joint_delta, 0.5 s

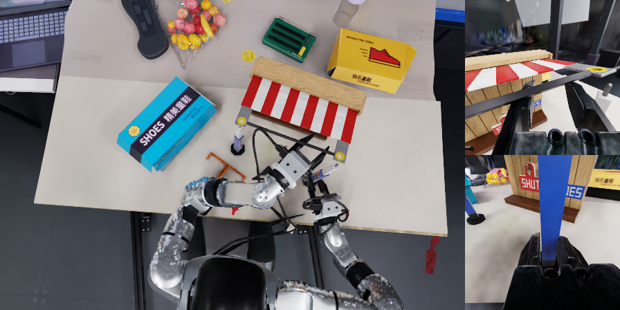R joints -9 -89 54 -24 64 -35 -17, 295 -190 63, 92 33 -20, 34 -94 1, 18. L joints -75 5 -33 -10 -64 47 45, 342 -143 252, 78 -62 -1, -62 -78 0, 36. Camera 154 24 919, 19 3 -98, 17 -99 1

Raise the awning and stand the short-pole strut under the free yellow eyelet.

R457539491533522550518485 L497502510499493504501499
